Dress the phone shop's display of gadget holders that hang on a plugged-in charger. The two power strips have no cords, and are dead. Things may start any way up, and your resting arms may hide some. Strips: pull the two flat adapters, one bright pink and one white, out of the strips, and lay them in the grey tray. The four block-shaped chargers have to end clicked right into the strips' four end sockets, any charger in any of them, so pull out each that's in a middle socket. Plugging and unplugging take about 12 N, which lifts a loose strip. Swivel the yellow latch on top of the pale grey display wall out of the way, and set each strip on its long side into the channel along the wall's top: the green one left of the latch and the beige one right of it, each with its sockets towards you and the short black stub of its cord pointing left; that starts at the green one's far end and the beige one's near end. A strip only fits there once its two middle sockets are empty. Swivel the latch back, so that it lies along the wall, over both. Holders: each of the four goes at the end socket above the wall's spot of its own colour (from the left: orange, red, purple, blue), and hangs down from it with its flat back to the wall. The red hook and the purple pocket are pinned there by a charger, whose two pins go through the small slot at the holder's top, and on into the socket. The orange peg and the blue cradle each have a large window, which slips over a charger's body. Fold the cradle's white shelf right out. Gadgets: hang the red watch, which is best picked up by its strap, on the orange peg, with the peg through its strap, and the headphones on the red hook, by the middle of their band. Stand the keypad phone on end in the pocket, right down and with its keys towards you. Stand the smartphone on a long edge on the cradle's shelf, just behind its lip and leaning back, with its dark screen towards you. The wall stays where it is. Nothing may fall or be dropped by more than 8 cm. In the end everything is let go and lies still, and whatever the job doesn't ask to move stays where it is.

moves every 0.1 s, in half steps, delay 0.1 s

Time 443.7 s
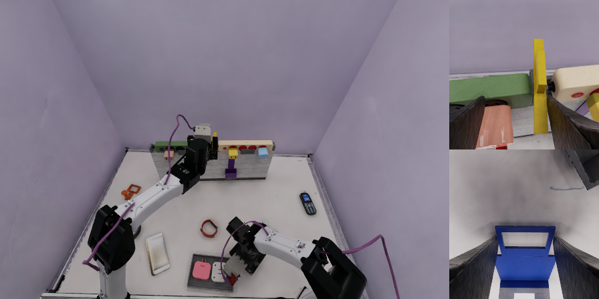C546 R532717311501600500426501567056 L482645399507516598600499493065

R502502496 L417504520499472503500
R502502496 L419504519499472503500
R502502496 L418504517499472503500
R501502495 L418502517499472503500
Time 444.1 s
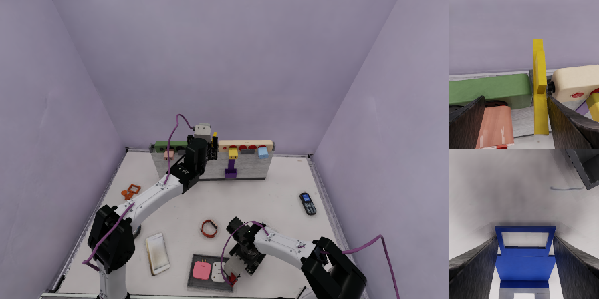C546 R532717311501600500426501567056 L482645399508516598600499492065

R501502495 L418504517498472504500
R501502495 L418504517498470504500
R502502496 L418504517498470504500
R502502496 L418504517499470503500
R502502496 L418502517499470503500
R501502495 L419504516499472505500
R501502495 L428502511499474505500
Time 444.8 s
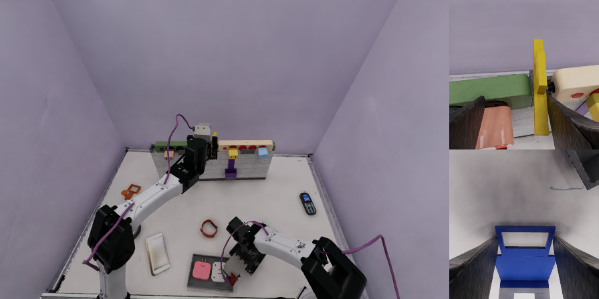C546 R532717311501600500426501567056 L481645399508516598600498492065

R501502495 L435502507499474505500
R502502496 L453502499499478505500
R502502496 L471502489500482504500
R502502496 L487502482500486504500
R502502496 L504502475500490504500
R502502496 L523502473499494505500
R501502495 L541504472499500505500
R501502495 L557504471499506505500
R501502495 L568504474499512503500
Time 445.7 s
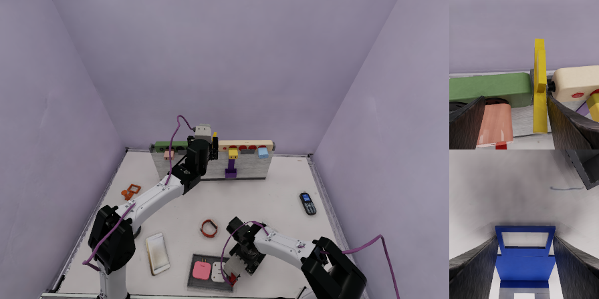C546 R532717311501600500426501567056 L482644398505516599600499495065

R502502496 L575504478499514503500
R502502496 L572506481498512504500
R502502496 L565504485498512504500
R502502496 L563504485498510504500
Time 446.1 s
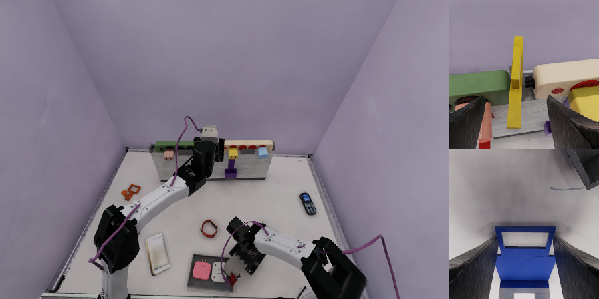C546 R532717311501600500426501567056 L489645397509515598600499491065

R501502495 L558506485498510504500
R501502495 L558506485497510502500
R501502495 L556508486497508502500
R502502496 L555508487497506502500
